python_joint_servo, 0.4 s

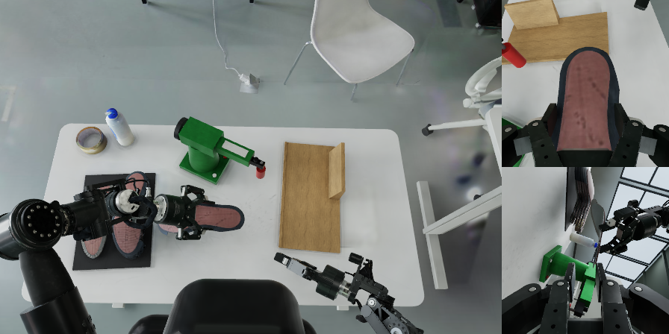R joints -17 -42 62 104 -82 24 30, 244 -125 175, 44 88 -18, -17 28 94, 25. L joints -105 30 50 -92 -81 -18 22, 351 66 180, 11 -70 -71, -98 2 -17, 68. Camera 67 -31 1179, 40 -1 -92, 2 -100 2
right.servo_j([-0.302, -0.732, 1.083, 1.817, -1.439, 0.411, 0.531])
right.gripper.move(0.025)
left.servo_j([-1.838, 0.520, 0.868, -1.598, -1.419, -0.321, 0.387])
left.gripper.move(0.068)

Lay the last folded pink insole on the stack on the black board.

right.servo_j([-0.298, -0.792, 1.138, 1.775, -1.382, 0.438, 0.547])
right.gripper.move(0.026)
left.servo_j([-1.852, 0.639, 0.913, -1.680, -1.568, -0.211, 0.279])
left.gripper.move(0.052)
